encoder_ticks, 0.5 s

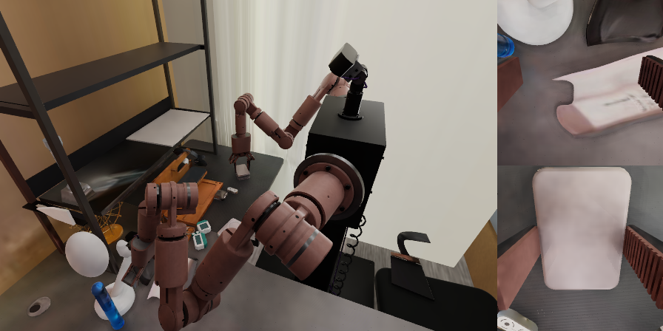R joints -56 106 103 -99 -15 129 53, 387 -224 33, 0 0 -100, -78 -63 0, 60. L joints -112 -74 102 -141 -30 136 -50, 394 441 111, 31 0 -95, 1 -100 0, 81. Camera -43 740 778, 31 -76 -56, -93 -38 0
1414,3253,3220,918,1881,3512,2650,60,769,1204,3204,439,1710,3599,1480,81

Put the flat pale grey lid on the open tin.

1412,3262,3233,926,1866,3499,2636,54,774,1204,3206,436,1713,3597,1481,81
